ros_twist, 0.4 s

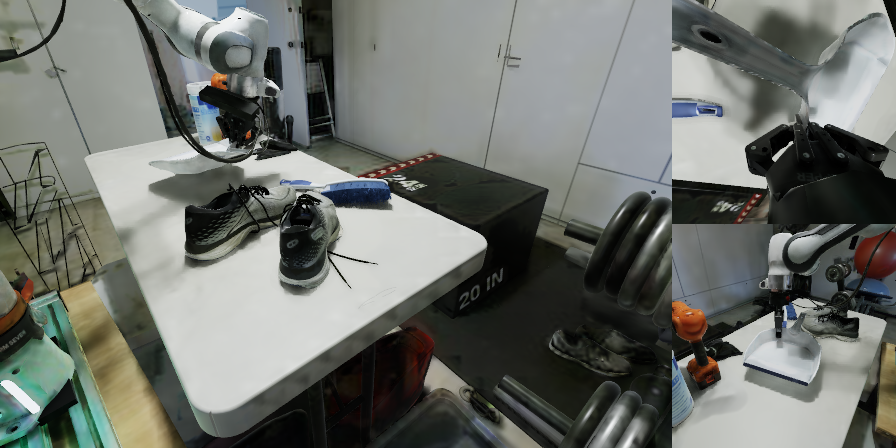R 572 282 84, -16 26 -95, -45 84 30, 8. Camera 134 -600 403, 58 63 -51, 73 -69 -3

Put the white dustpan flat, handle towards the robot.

twist: {linear: {x: -0.093, y: 0.107, z: 0.044}, angular: {x: -0.01, y: 0.01, z: -0.96}}
gripper: {position: 0.000}
